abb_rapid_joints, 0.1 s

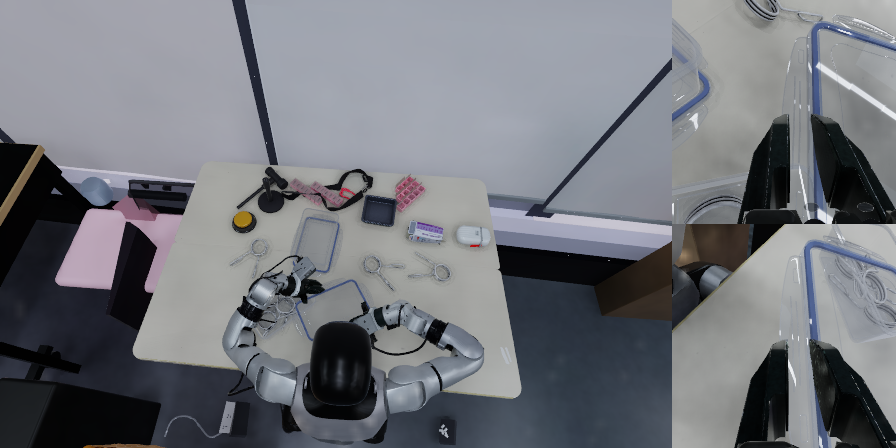R joints -51 -69 59 -30 31 2 47, 170 -12 104, -21 78 -59, 85 44 29, 15. L joints -42 50 -16 -9 -47 68 -44, 293 75 98, 21 -76 -61, -79 -50 35, 15. Camera -98 10 1175, 49 3 -87, 6 -100 1
T_ROB_R: MoveAbsJ [-50.9,-69.4,58.6,-30.0,31.0,2.1,47.1], vmax, fine, tool0;
T_ROB_R: g_MoveTo 14.6;
T_ROB_L: MoveAbsJ [-41.9,50.2,-15.7,-9.4,-47.2,67.7,-43.6], vmax, fine, tool0;
T_ROB_L: g_MoveTo 14.9;

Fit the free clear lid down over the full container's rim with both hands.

T_ROB_R: MoveAbsJ [-54.5,-60.0,57.4,-27.0,29.0,7.2,49.4], vmax, fine, tool0;
T_ROB_R: g_MoveTo 0.0;
T_ROB_L: MoveAbsJ [-37.8,56.1,-11.5,-8.5,-47.6,62.5,-48.0], vmax, fine, tool0;
T_ROB_L: g_MoveTo 0.0;
